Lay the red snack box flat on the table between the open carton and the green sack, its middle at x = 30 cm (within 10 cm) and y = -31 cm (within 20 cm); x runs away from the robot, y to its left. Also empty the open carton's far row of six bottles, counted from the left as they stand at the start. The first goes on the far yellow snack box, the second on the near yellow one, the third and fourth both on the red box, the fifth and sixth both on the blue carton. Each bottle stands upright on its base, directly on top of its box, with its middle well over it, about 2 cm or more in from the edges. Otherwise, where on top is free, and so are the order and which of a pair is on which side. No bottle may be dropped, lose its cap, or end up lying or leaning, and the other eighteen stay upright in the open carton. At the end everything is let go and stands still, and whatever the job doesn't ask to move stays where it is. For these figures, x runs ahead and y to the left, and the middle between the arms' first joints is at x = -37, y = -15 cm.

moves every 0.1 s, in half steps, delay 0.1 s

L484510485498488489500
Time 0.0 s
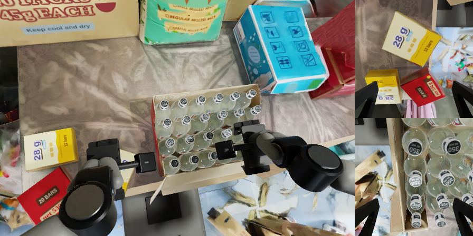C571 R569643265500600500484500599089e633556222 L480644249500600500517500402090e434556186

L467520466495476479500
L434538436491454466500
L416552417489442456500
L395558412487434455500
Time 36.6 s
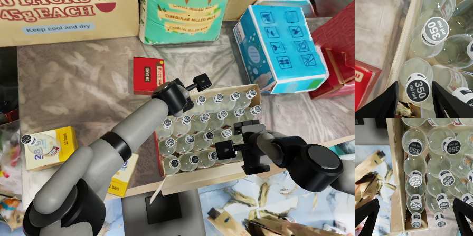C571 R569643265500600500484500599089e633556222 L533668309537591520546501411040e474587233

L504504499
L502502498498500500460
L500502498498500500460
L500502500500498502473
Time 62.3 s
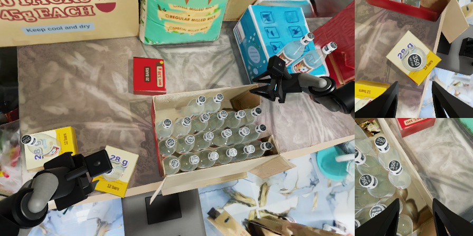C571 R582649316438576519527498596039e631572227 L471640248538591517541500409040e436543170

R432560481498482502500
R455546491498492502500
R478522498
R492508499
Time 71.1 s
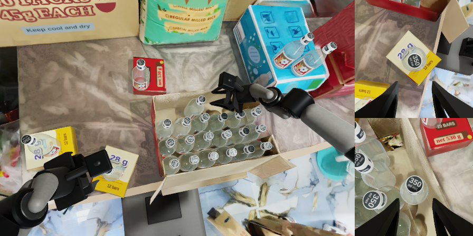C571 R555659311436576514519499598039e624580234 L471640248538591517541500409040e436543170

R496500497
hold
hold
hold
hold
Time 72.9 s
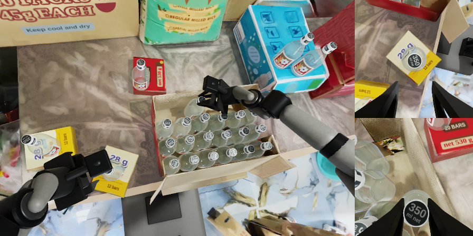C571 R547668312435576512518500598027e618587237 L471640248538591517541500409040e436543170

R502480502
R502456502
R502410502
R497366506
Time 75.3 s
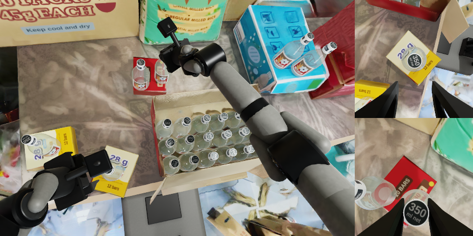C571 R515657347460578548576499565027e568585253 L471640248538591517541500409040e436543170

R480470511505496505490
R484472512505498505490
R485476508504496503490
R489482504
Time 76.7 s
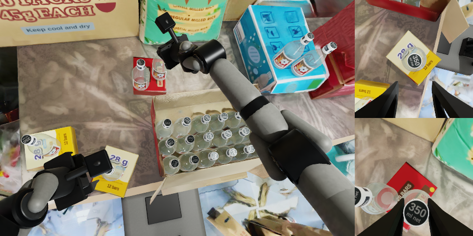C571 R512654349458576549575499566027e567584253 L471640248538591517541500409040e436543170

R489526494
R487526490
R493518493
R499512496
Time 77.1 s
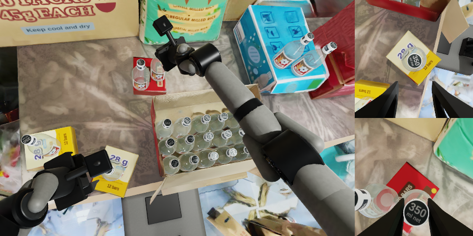C571 R511657349458576549575499566027e564584253 L471640248538591517541500409040e436543170

R501508496
R499508496
R501506496500500500514
R499508496500500502514
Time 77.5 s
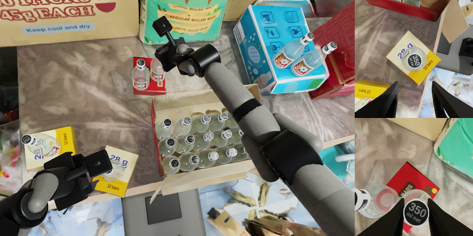C571 R510657349458576549575499566028e564584253 L471640248538591517541500409040e436543170

R502504498500500500512
R509514493
R509516493
R509512495
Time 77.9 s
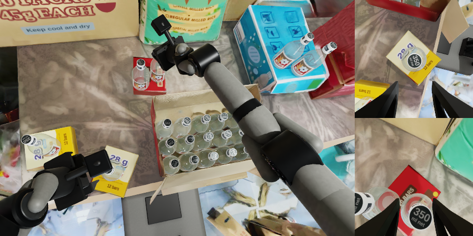C571 R509656349456575550574499567039e564585253 L471640248538591517541500409040e436543170

R507508497
R512490490
R522476479
R541452472
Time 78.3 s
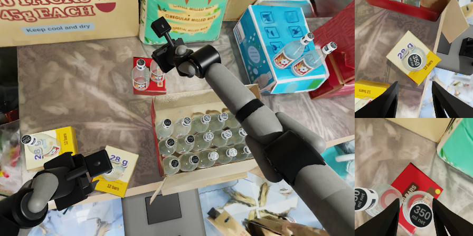C571 R509656346456576548574500567039e568585253 L471640248538591517541500409040e436543170

R556432469
R551450472
R542468481
R522492487
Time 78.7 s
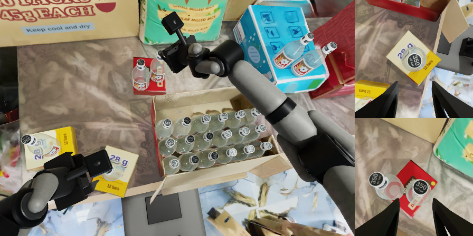C571 R517643340457575550575499566039e585586252 L471640248538591517541500409040e436543170

R507500495
hold
hold
hold
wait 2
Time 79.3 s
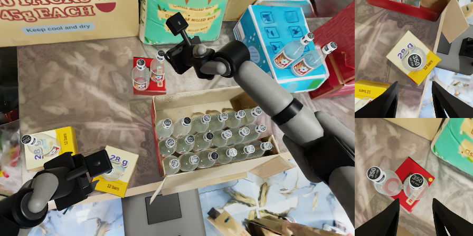C571 R518642340457576550575499566039e588586252 L471640248538591517541500409040e436543170

hold
hold
hold
hold
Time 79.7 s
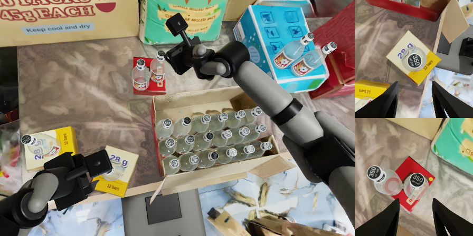C571 R518643339457576549575499566039e588586252 L471640248538591517541500409040e436543170

hold
hold
hold
hold
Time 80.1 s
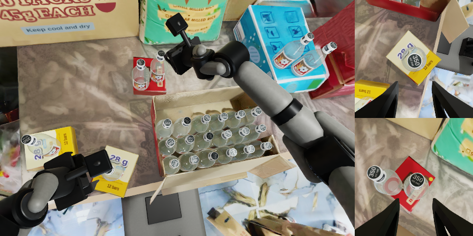C571 R518643339457576549575499566039e588586252 L471640248538591517541500409040e436543170

hold
hold
hold
hold
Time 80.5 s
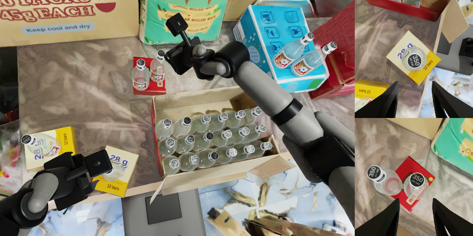C571 R518643339457576549575499566039e588586252 L471640248538591517541500409040e436543170

done
